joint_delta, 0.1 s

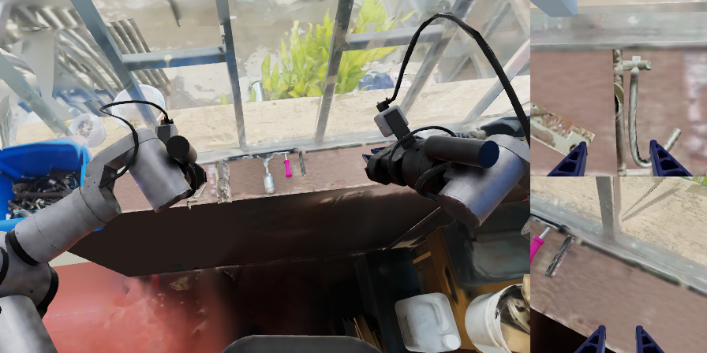R joints -74 -83 58 -109 -85 50 -72, 499 -204 146, 56 36 -75, 53 -85 0, 21. L joints -70 58 -53 -99 64 88 26, 474 200 49, 34 6 -94, 14 -99 -1, 42. Camera 151 0 850, 39 2 -92, 0 -100 -2

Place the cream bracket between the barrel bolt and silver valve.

R500500500500500500500501 L485493497474489551411501
